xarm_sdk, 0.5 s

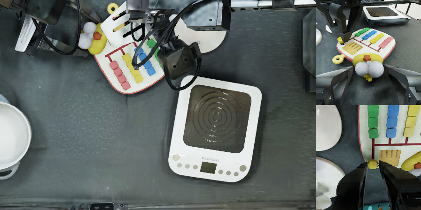R 36 -65 42, 2 2 -100, -51 86 1, 17. L 7 25 19, -35 -82 -46, -93 37 4, 56. Camera -114 -1 884, 0 -11 -99, 0 -99 11
right.set_servo_cartesian([36.5, -64.8, 42.0, 179.6, 1.7, -149.2])
right.set_gripper_position(225)
left.set_servo_cartesian([6.9, 25.5, 18.5, 175.3, -62.3, -107.7])
left.set_gripper_position(760)

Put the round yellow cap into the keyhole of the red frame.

right.set_servo_cartesian([37.9, -62.1, 34.4, 179.5, 1.8, -149.4])
right.set_gripper_position(0)
left.set_servo_cartesian([6.9, 25.3, 18.7, 175.4, -62.3, -107.9])
left.set_gripper_position(201)
